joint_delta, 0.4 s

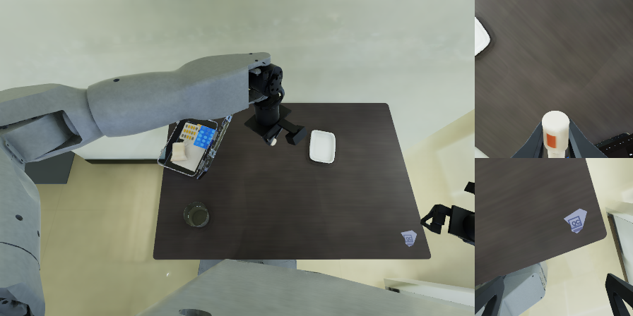R joints 59 -65 -29 127 -122 -47 -59, 279 -448 205, 9 -2 -100, -25 -97 0, 89. L joints 58 39 -80 -105 -7 24 79, 454 14 240, -18 -22 -96, -79 61 1, 20. Torso joints -186. Base. Head 8 69. Camera 153 67 826, 37 5 -93, 13 -99 0

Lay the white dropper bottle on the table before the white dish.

L489446489531485569481495 B500500500
